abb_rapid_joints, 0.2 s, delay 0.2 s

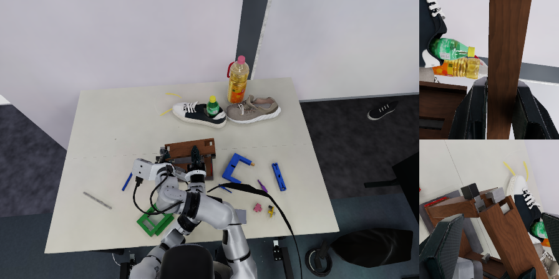R joints -126 -11 63 34 55 80 11, 365 102 289, 73 27 -63, 68 -31 66, 62. L joints -52 -11 -29 12 -83 -49 34, 424 -12 235, 100 3 0, -1 13 99, 16. Camera 36 -40 1035, 47 -3 -88, -5 -100 1
T_ROB_R: MoveAbsJ [-126.2,-11.3,63.4,33.7,55.2,79.7,11.0], vmax, fine, tool0;
T_ROB_R: g_MoveTo 62.4;
T_ROB_L: MoveAbsJ [-51.7,-11.1,-28.8,12.3,-83.4,-48.5,33.9], vmax, fine, tool0;
T_ROB_L: g_MoveTo 16.0;

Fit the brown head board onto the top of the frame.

T_ROB_R: MoveAbsJ [-126.2,-11.3,63.4,33.9,55.9,79.8,10.3], vmax, fine, tool0;
T_ROB_L: MoveAbsJ [-51.5,-11.7,-30.2,12.4,-83.4,-48.5,34.0], vmax, fine, tool0;
T_ROB_L: g_MoveTo 0.0;
